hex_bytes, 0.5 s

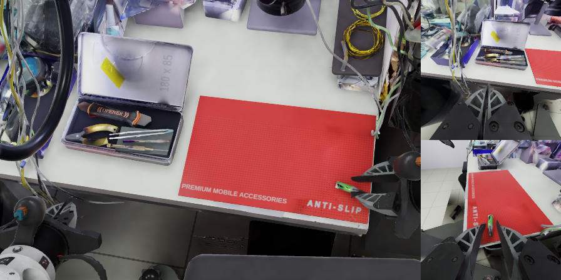R 142 830 317, -71 64 29, 37 0 93, 27. L -297 781 289, 4 64 76, 100 0 -5, 0. Camera 856, -9 89 44, 99 10 0

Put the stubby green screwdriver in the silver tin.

7D78018577F17F7807AA1800800800800800800FFF
